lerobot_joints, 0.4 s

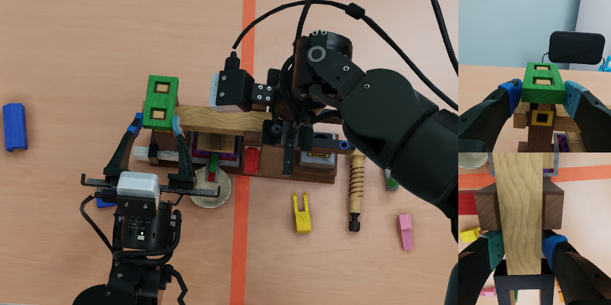R joints 56 20 -74 67 47 39 -63, 320 -49 124, 3 17 -98, 100 -8 2, 28. L joints 9 -11 29 67 -21 19 -50, 303 98 169, 98 -6 18, -7 -100 1, 36. Camera 44 4 914, 29 1 -96, 3 -100 0
{"right_j1.pos": 55.9, "right_j2.pos": 20.2, "right_j3.pos": -74.3, "right_j4.pos": 67.0, "right_j5.pos": 46.9, "right_j6.pos": 38.9, "right_j7.pos": -63.4, "right_grip.pos": 31, "left_j1.pos": 9.1, "left_j2.pos": -10.5, "left_j3.pos": 28.7, "left_j4.pos": 67.3, "left_j5.pos": -20.5, "left_j6.pos": 18.7, "left_j7.pos": -49.9, "left_grip.pos": 38}

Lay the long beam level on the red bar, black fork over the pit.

{"right_j1.pos": 55.9, "right_j2.pos": 20.2, "right_j3.pos": -74.3, "right_j4.pos": 67.0, "right_j5.pos": 46.8, "right_j6.pos": 38.9, "right_j7.pos": -63.4, "right_grip.pos": 0, "left_j1.pos": 7.7, "left_j2.pos": -9.6, "left_j3.pos": 28.8, "left_j4.pos": 62.8, "left_j5.pos": -20.7, "left_j6.pos": 17.7, "left_j7.pos": -52.1, "left_grip.pos": 0}
